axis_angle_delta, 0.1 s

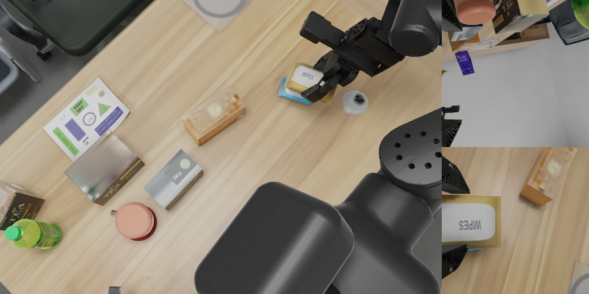R 232 -405 163, 26 18 -95, 31 -95 -10, 68. L 239 214 204, 61 -78 11, -25 -6 97, 108. Camera 130 21 1109, 16 -17 -97, -74 -68 0

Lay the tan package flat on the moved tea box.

right position: 3.3 9.4 1.0; rotation: 0.06 -0.04 1.00 15.0; gripper: 2.7
left position: 0.0 0.0 0.0; gripper: 10.8
